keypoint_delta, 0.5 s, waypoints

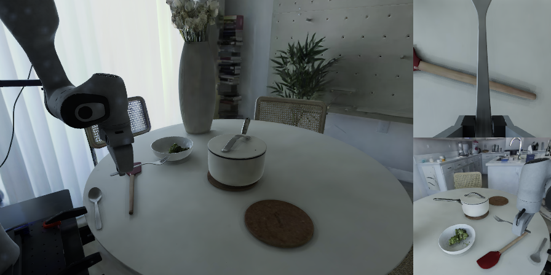R -267 382 668, -2 100 -2, 50 -1 -86, 14. Camera 484, 0 38 92, 100 1 0

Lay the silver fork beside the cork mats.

R687530426513499491494500513
